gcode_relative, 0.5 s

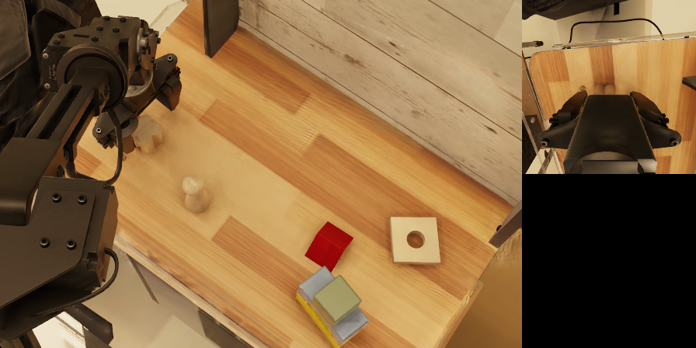R 260 162 40, 2 1 -100, 100 -9 2, 51. Camera 74 -109 767, 27 19 -94, 59 -81 0

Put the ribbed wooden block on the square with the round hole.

G91 G1 X2.2 Y1.1 Z-8.9 A-0.2 B0.3 C-0.2 S43.4
